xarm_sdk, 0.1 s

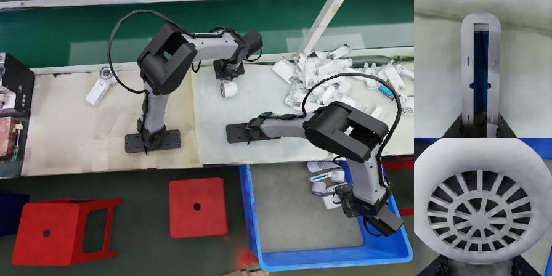R -267 -478 -4, 7 -36 -93, -99 -16 -2, 41. L 230 -109 37, 23 3 -97, 11 -99 -1, 20. Camera -247 12 859, 27 -3 -96, -10 -100 0
right.set_servo_cartesian([-266.6, -478.3, -4.3, -179.0, -21.3, -81.0])
right.set_gripper_position(369)
left.set_servo_cartesian([229.8, -108.5, 37.4, -179.6, -13.2, 6.0])
left.set_gripper_position(181)

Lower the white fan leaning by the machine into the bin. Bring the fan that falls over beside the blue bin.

right.set_servo_cartesian([-288.6, -505.7, -34.7, -179.4, -24.8, -84.4])
right.set_gripper_position(0)
left.set_servo_cartesian([233.9, -109.6, 38.0, -179.4, -14.4, 5.9])
left.set_gripper_position(0)
